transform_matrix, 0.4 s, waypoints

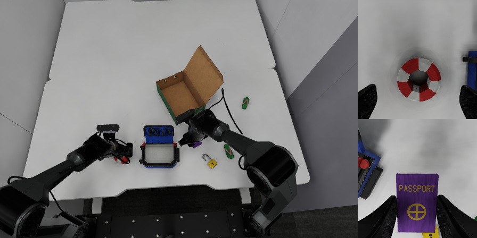R 300 -108 94, 10 5 -99, 47 -88 0, 40. L 268 197 90, 26 -1 -97, -5 -100 -1, 90. Camera -21 -36 939, 44 -2 -90, -5 -100 -1
right matrix: 0.878 0.467 0.102 0.300 0.465 -0.884 0.050 -0.108 0.114 0.003 -0.993 0.094; gripper: 0.040
left matrix: 0.964 -0.048 0.262 0.268 -0.047 -0.999 -0.007 0.197 0.262 -0.006 -0.965 0.090; gripper: 0.090

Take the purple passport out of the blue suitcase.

right matrix: 0.628 0.773 0.085 0.329 0.766 -0.634 0.102 -0.167 0.133 0.001 -0.991 0.091; gripper: 0.036
left matrix: 0.964 -0.047 0.262 0.268 -0.047 -0.999 -0.006 0.197 0.262 -0.006 -0.965 0.091
